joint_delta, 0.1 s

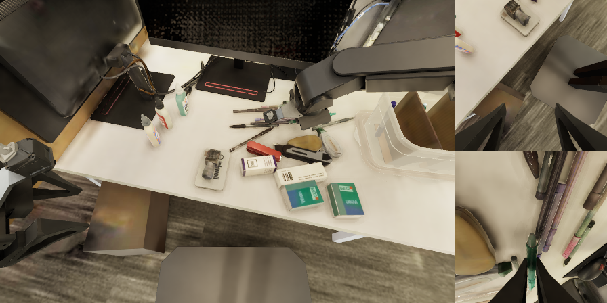R joints -80 33 110 -92 -46 27 70, 571 -183 35, 31 -25 -92, 94 22 26, 9. L joints -38 -68 27 145 72 -19 -68, 292 243 171, 24 -43 -87, -87 -50 0, 56. Torso joints 100. Base. Camera 219 26 461, 50 0 -87, 0 -100 0

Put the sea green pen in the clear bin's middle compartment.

R497502500498500500500491 L500500500500500500500501 B500500500
